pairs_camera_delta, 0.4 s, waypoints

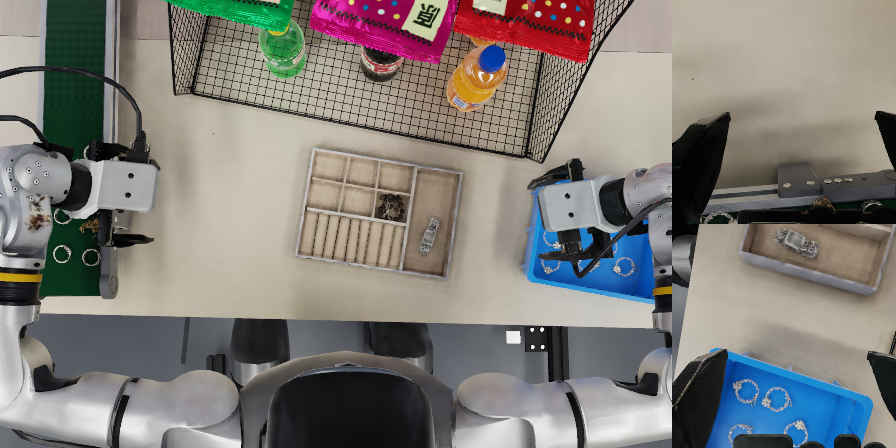R 255 -5 754, -47 17 86, -12 -98 13, 82. L -225 -26 730, 46 12 88, -6 99 -11, 82. Camera 866, 0 -9 -100

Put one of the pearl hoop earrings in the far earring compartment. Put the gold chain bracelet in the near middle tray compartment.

R: position x=+102 y=+5 z=+6 rotation rx=+2.5 ry=+12.3 rz=+4.8 | L: position x=-93 y=+3 z=-11 rotation rx=+0.1 ry=-12.1 rz=-11.0
